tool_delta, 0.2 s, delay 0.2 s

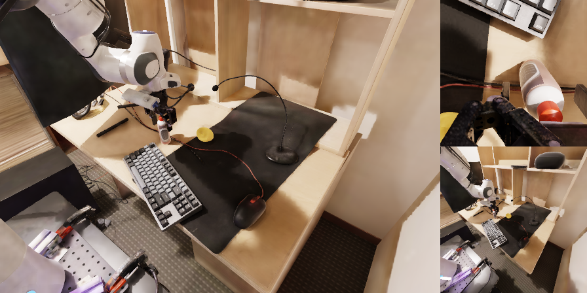R -230 543 758, -1 100 0, -83 -1 55, 75. Camera 619, -1 65 76, 100 1 0

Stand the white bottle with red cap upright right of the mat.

R501497497501499501460
